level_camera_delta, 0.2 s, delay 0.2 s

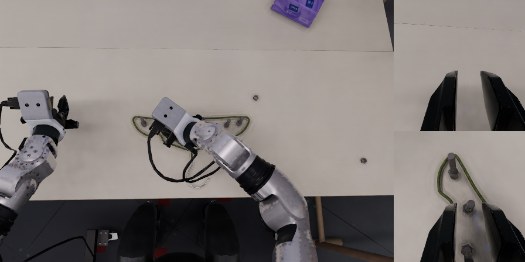R -40 668 187, -56 75 36, 54 0 84, 24. L -279 626 231, -9 48 87, 100 0 10, 22. Camera 719, 5 97 25, 100 -5 0

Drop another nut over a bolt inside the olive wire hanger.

R509468499500504501501 L500500500500500500501
